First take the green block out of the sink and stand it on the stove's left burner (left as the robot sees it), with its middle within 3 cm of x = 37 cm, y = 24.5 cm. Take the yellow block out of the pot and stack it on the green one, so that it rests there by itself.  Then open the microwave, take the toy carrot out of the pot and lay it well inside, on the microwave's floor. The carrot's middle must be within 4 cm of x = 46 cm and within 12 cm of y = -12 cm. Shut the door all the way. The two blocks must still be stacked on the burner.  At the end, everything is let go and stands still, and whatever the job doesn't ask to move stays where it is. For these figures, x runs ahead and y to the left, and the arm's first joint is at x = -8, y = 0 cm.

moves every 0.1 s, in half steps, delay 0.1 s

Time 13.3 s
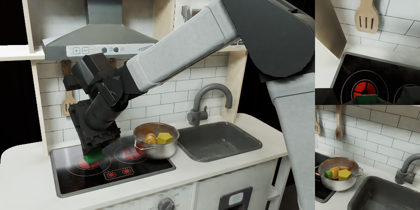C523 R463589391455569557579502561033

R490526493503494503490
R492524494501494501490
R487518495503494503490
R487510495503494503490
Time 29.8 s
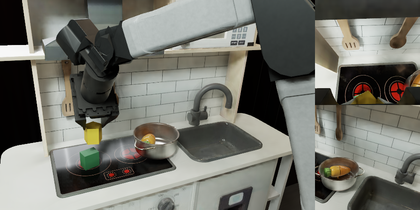C523 R465572391471568567593504537036

R483520497500494497490
R485518495
R489510497
R494500500
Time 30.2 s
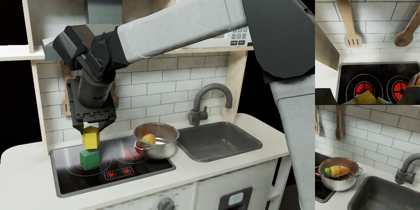C523 R464575390470569566592502539036

R497496503
R500496503
hold
hold
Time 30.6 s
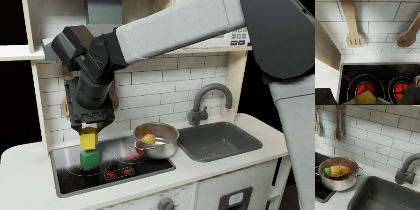C523 R463575390469568566592503540036

hold
R503508500
R504514499
R506520497
R510528496497500497490
R514536492496500493490
R513536493497500494490
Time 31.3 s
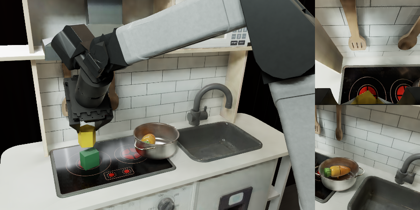C523 R462574391468567567592504540036

R507534496
R507534496
R510532496497500494490
R511526495
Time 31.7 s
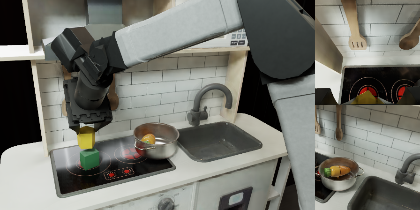C523 R461575391467566567592504540036

R511524495
R513524493497502494490
R514526492497502494490
R514524492497502494490
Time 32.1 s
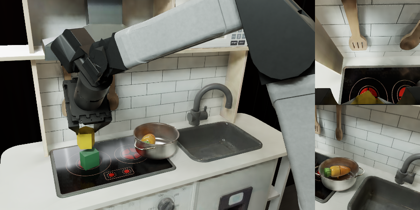C523 R461576391467566567591504540036

R511518495
R504506499
hold
hold
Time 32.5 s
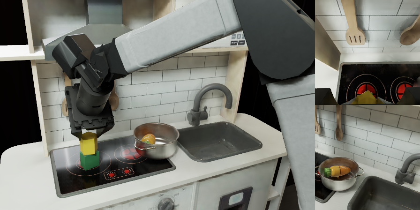C523 R462578390469568567592503540036

R503500500500500500523
R501500501500500500523
R500500500500500500522
hold
hold
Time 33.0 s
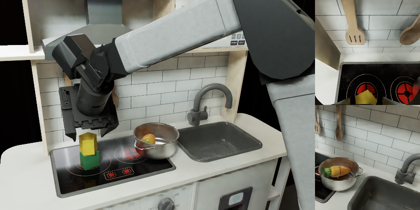C523 R462578390469568567592503540059

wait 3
R510464493
R519430488501502501500
R526420489
R533408494
R537410498504502504500
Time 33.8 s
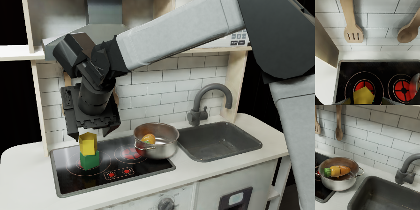C523 R464577389470569566592501540058

R547422500
R558424503
R571428508503502497500
R591418518503502494500
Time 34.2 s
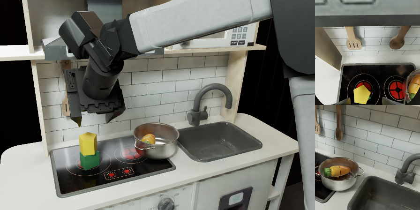C523 R467567389468566568592504540058

R604408523504500496500
R610390526507500499500
R608376527510498502500
R608380525508496500500
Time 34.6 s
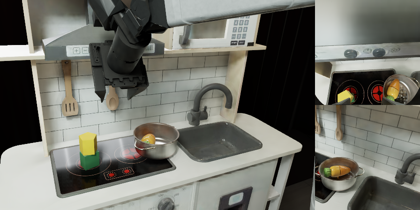C523 R480553395470562573593503536058

R608384522508496500500
R605386522508496500500
R604386517510494502500
R593392514508494503500
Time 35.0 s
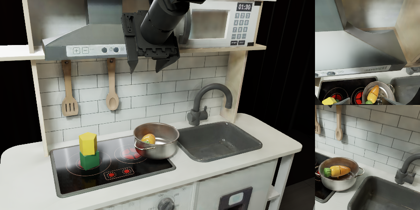C523 R496538403471557577594503533058

R585400508507494502500
R573416505506494500500
R566428503503494500500
R558448503500494497500
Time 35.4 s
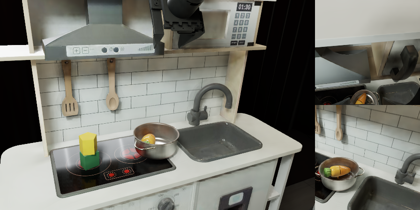C523 R507526409472552581595503531058

R551456507499494499500
R544460508499494499500
R542462510499494499500
R538464514499494499500
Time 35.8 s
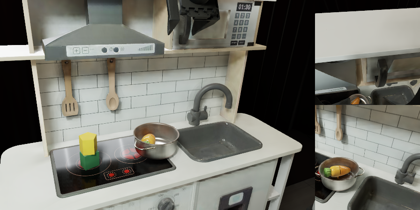C523 R515518413472550582595503530058

R535468517499494499500
R523472519499494499500
R514474520499494499500
R504488516497492497500
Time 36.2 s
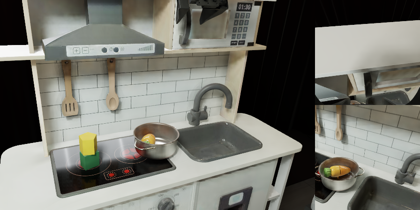C523 R519513418472547584595503530058

R501500510496494496500
R503508506494494497500
R503506506496496498500
R503500506
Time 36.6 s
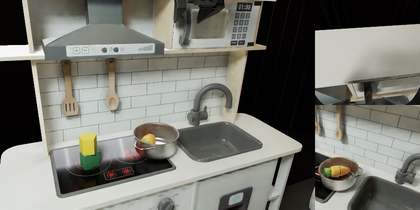C523 R517514421471548583595503531058

R503496509
R502494511
R503490509
R505486506
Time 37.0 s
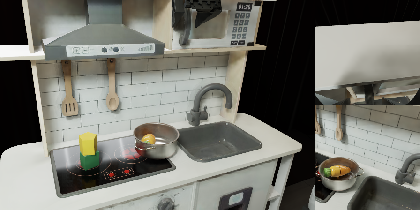C523 R517516423472550582595503531058

R506480503
R507478502
R507478502
R507478502
R506482500
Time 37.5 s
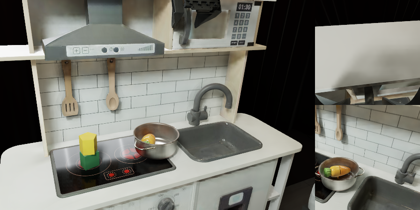C523 R517516423471549582595503531058

R503494497
R500502497
R500506497
R502506496
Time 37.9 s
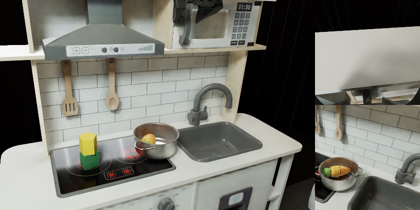C523 R517513424470547583595503533058

R503504497
R503506497
R503506497
R501504499
R501504499
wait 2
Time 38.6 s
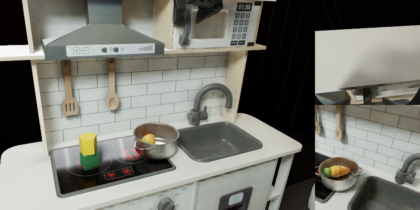C523 R517514423470548582594503533058

hold
R500500500500500500460
R500500500500500500460
R500500500500500500460
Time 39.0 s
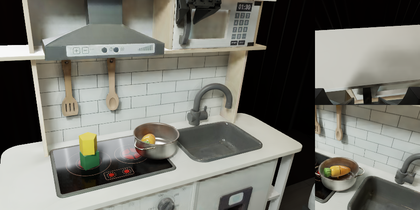C523 R517514423470548582594503533033

R501500501500500500478
R497500500500500500488
R497500500500500500488
R499500499500500500488
R505498479501496501490
R511498459503490500490
R522500441503484500490
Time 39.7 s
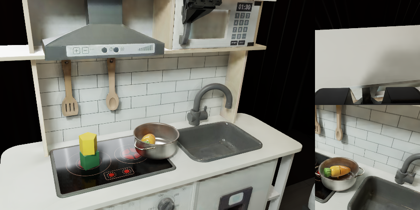C523 R518514423470548582594502534012

R528502427500480500490
R535512415496478501490
R540518408492478500490
R535522415489480500490
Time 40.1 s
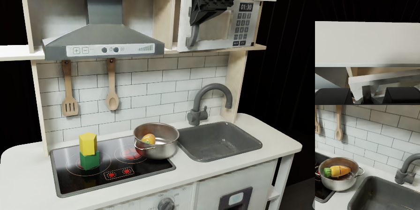C523 R522514416462547580591501542012

R538526412487480501490
R544530404486476500490
R542532405484478501490
R548532402484478501490
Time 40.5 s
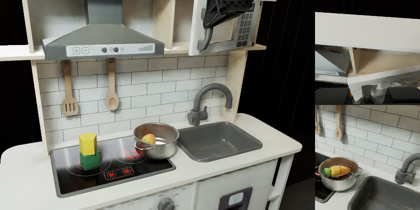C523 R529514408455546577586500551013

R553534398483476502490
R544534407483480502490
R548522408486478502490
R551508411490476504490
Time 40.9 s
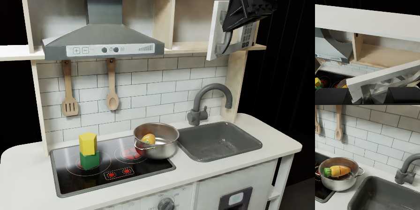C523 R537515400447545572580499559013

R542506416491480505490
R550510425489486505490
R557516438487488507490
R548518443486492505490
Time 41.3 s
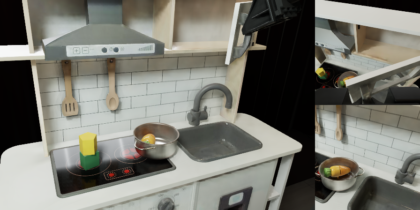C523 R547515395440544567574499567014

R547514453484494507490
R541512462486496505490
R546512465486500505490
R531512468487504504490
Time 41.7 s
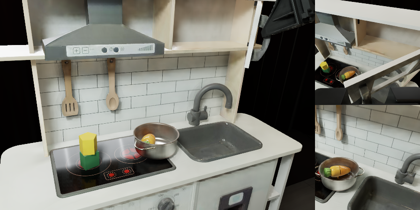C523 R555515392435543563570501571015

R528508477489506502490
R526506484490508501490
R532506487492508500490
R531506490492510500490
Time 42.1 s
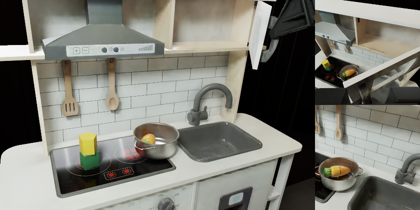C523 R558516391433542562568501573016

R534504493493512498490
R534502495493512498490
R535502500494514497490
R537502501496514496490
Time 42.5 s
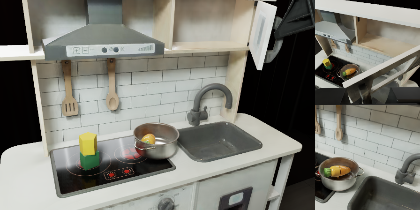C523 R560516391432542561567502574016

R532500502497514497490
R530500502497514497490
R528500504497514497490
R528500504496514496490
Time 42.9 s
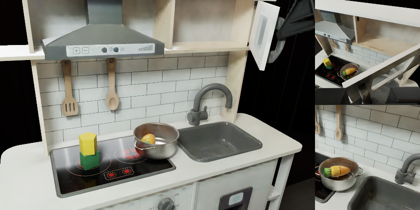C523 R561516391432542560567502574016

R527500502496514496490
R525500504496514496490
R523500504499514496490
R518498505499510496490
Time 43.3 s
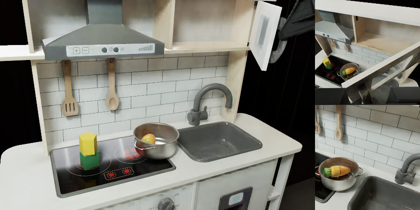C523 R562516390433542561568503573016

R515498505499508496490
R514498506500508494490
R511498506502506496490
R508498506504504496490
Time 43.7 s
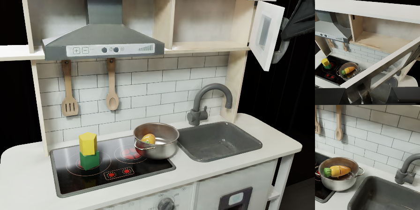C523 R563516390435543562570505571017

R508498506504502496490
R505498506504502496490
R505498506504500496490
R505498506504500496490
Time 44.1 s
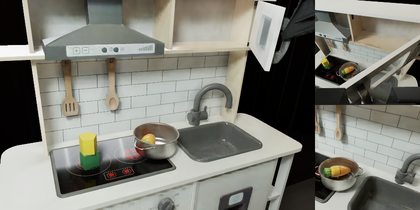C523 R563516390435544562571505570017

R505498506504500496533
R505498506504500496533
R503498506504500496529
R479496498504488502508
R469496493504486504500
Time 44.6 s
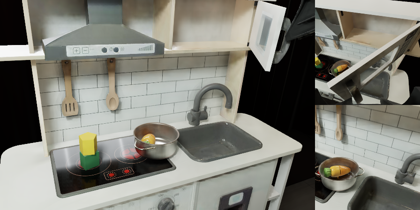C523 R569516392442546567576502565051

R473498492503486506500
R473498492503488506500
R478498491503490506500
R486502480497498500500
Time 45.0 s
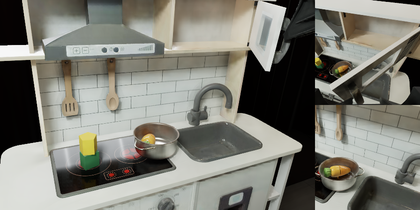C523 R567516392440545566574501567050

R497504467495508494500
R501512463490512495500
R504522463485514495500
R508526468482518498500
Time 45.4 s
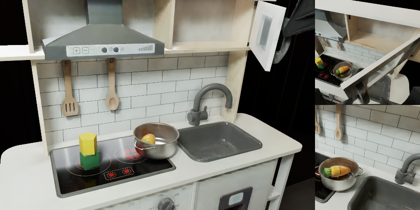C523 R565514389441544567574497567050

R512526472479520498500
R514518474483524497500
R512508475489528494500
R505508470489530494500
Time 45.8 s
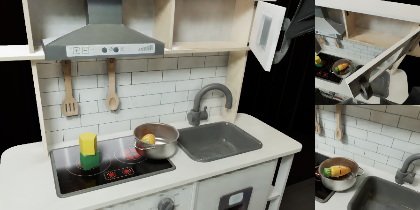C523 R566515386446548569578498563050

R502508470489534494500
R498510477489534494500
R496514484489536497500
R490518490489538497500
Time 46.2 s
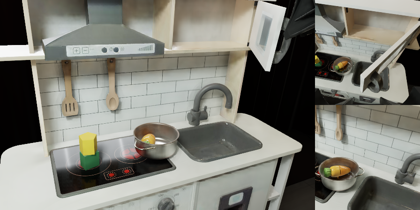C523 R562514380454551572583497556050

R487518495490538498500
R486520500493538501500
R489520505494538503500
R487524510494538505500
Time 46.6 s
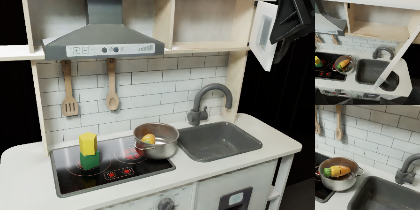C523 R556516377460555573587498549050

R484524515494538505500
R481528518496536507500
R478530521496536507500
R479534525496536507500
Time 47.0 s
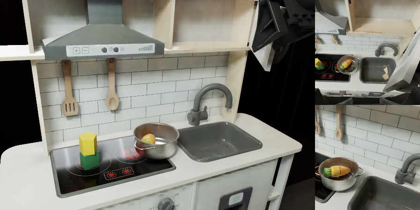C523 R548521376464557574590501543050

R475536529494536508500
R475542532494534508500
R473544536494534508500
R469548540493534510500
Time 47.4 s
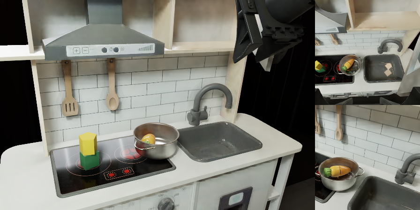C523 R541527377468560574593505537050

R463550543493536513500
R458556545494536514500
R453560547492538515500
R468546541495534513500
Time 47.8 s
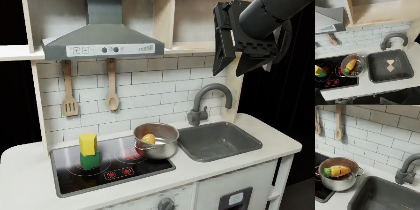C523 R533535380472563573595510528050

R465546544497534514500
R461550543495534515500
R451560544492532515500
R448570544490532515500
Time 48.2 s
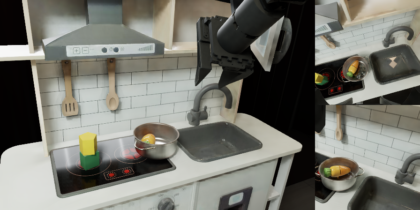C523 R526542384476565572597516518050

R449572545490532515500
R448570544491532514500
R461554537495528513500
R456546541497528514500
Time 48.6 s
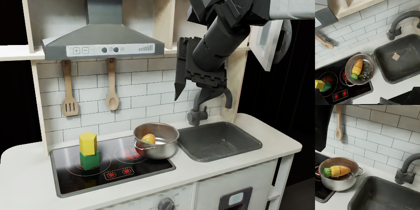C523 R517553388479569569597522508050

R452544548497528517500
R440548553495530518500
R443554548494528514500
R453546541495524510500
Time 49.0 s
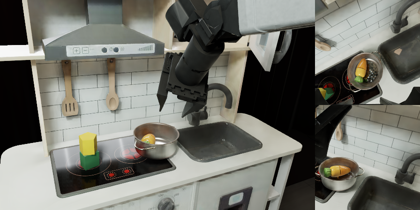C523 R510563391482573566597526498050

R464534537498522510500
R471526536500520508500
R478516532501518507500
R482514528501516504500
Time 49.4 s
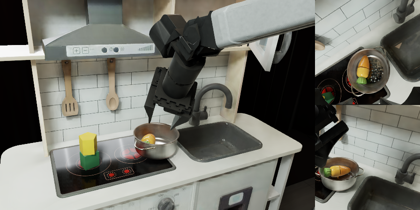C523 R505571393485576563596527491050

R485512525503514503500
R487514524504514502500
R488516522503514500500
R488514522503514500500
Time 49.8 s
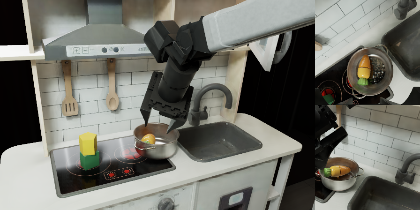C523 R503574394486577562595527488050

R489514524503514500500
R492512524503512500500
R492508521501510504500
R491504520500508508500
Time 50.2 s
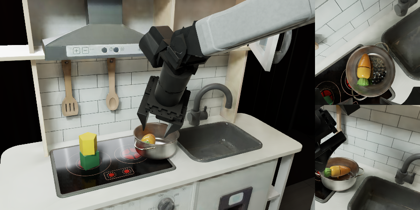C523 R502577394488579560596526486050

R492500518500508508500
R492500518500508508500
R491500517501506507500
R492500518501506507500
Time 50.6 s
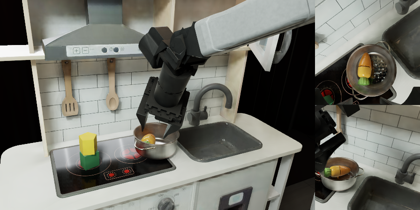C523 R501577394487579560595527486050

R492500518501506504500
R497500517501506504500
R500498514501506504500
R503500509
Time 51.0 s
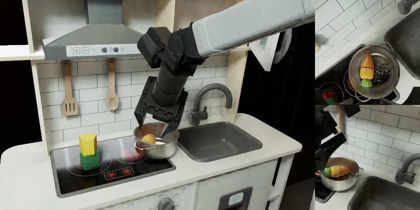C523 R500577395486579560595529484050

R504500504
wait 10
R497510517
R493516537503500500500
R494528552503502503500
